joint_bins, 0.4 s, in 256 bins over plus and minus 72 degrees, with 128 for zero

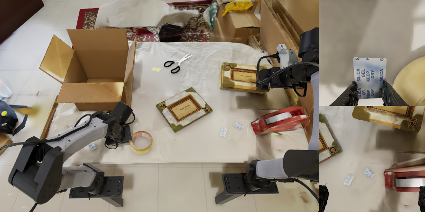R joints -12 77 99 -85 -7 -12, 274 -349 306, 45 3 -89, 2 -100 -2, 94. L joints -29 72 36 -44 -3 -39, 190 215 34, 17 -4 -98, 17 -98 7, 26. Camera -162 49 844, 55 0 -84, -2 -100 -1

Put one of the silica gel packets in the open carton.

128 128 128 128 128 128 255 128 128 128 128 128 129 59
